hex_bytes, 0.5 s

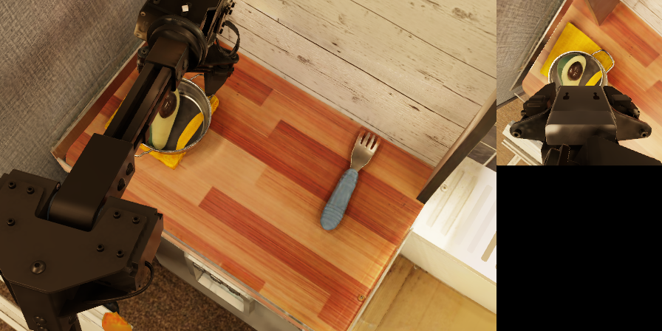R -71 656 334, -22 98 -1, 97 22 7, 52. Camera 768, 0 94 34, 100 0 0

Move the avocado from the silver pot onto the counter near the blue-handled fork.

84F7CB8A98DE762599000
